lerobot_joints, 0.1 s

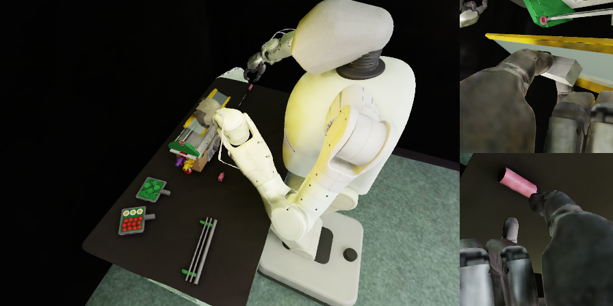R joints 81 -67 -25 53 -93 -11 26, 456 -544 57, 5 15 -99, -99 11 -4, 24, tips -31 -80 198, -27 -108 198, -15 -76 100, 4 -80 92, 22 -87 79. L joints 22 -25 69 120 -127 32 -19, 462 28 269, 26 -65 -71, 95 5 31, 12, tips -30 94 190, -30 113 190, -12 79 98, 5 80 91, 24 86 80. Camera 148 690 863, 22 -61 -76, -94 -34 0
{"right_j1.pos": 80.8, "right_j2.pos": -67.4, "right_j3.pos": -24.8, "right_j4.pos": 52.8, "right_j5.pos": -92.9, "right_j6.pos": -11.1, "right_j7.pos": 26.0, "right_grip.pos": 25, "right_thumb_x.pos": -31.1, "right_thumb_y.pos": -80.3, "right_thumb_z.pos": 198.3, "right_index_x.pos": -27.2, "right_index_y.pos": -108.2, "right_index_z.pos": 197.6, "right_middle_x.pos": -15.5, "right_middle_y.pos": -75.8, "right_middle_z.pos": 99.6, "right_ring_x.pos": 3.7, "right_ring_y.pos": -80.2, "right_ring_z.pos": 92.2, "right_little_x.pos": 22.1, "right_little_y.pos": -87.1, "right_little_z.pos": 79.2, "left_j1.pos": 22.5, "left_j2.pos": -24.6, "left_j3.pos": 68.5, "left_j4.pos": 119.8, "left_j5.pos": -126.5, "left_j6.pos": 31.9, "left_j7.pos": -19.2, "left_grip.pos": 13, "left_thumb_x.pos": -29.6, "left_thumb_y.pos": 93.7, "left_thumb_z.pos": 190.2, "left_index_x.pos": -29.9, "left_index_y.pos": 113.2, "left_index_z.pos": 190.3, "left_middle_x.pos": -12.2, "left_middle_y.pos": 79.2, "left_middle_z.pos": 97.7, "left_ring_x.pos": 5.3, "left_ring_y.pos": 80.2, "left_ring_z.pos": 91.3, "left_little_x.pos": 24.5, "left_little_y.pos": 85.7, "left_little_z.pos": 80.5}

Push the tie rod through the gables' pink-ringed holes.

{"right_j1.pos": 79.2, "right_j2.pos": -66.0, "right_j3.pos": -24.9, "right_j4.pos": 51.0, "right_j5.pos": -91.9, "right_j6.pos": -12.3, "right_j7.pos": 26.3, "right_grip.pos": 35, "right_thumb_x.pos": -32.5, "right_thumb_y.pos": -76.9, "right_thumb_z.pos": 199.8, "right_index_x.pos": -28.4, "right_index_y.pos": -111.9, "right_index_z.pos": 199.1, "right_middle_x.pos": -15.4, "right_middle_y.pos": -75.7, "right_middle_z.pos": 99.7, "right_ring_x.pos": 3.7, "right_ring_y.pos": -80.2, "right_ring_z.pos": 92.2, "right_little_x.pos": 22.0, "right_little_y.pos": -87.3, "right_little_z.pos": 79.1, "left_j1.pos": 22.5, "left_j2.pos": -24.6, "left_j3.pos": 68.5, "left_j4.pos": 119.8, "left_j5.pos": -126.5, "left_j6.pos": 31.9, "left_j7.pos": -19.2, "left_grip.pos": 0, "left_thumb_x.pos": -29.8, "left_thumb_y.pos": 93.3, "left_thumb_z.pos": 190.4, "left_index_x.pos": -29.8, "left_index_y.pos": 113.2, "left_index_z.pos": 190.3, "left_middle_x.pos": -12.3, "left_middle_y.pos": 79.3, "left_middle_z.pos": 97.6, "left_ring_x.pos": 5.3, "left_ring_y.pos": 80.3, "left_ring_z.pos": 91.1, "left_little_x.pos": 24.5, "left_little_y.pos": 85.7, "left_little_z.pos": 80.5}
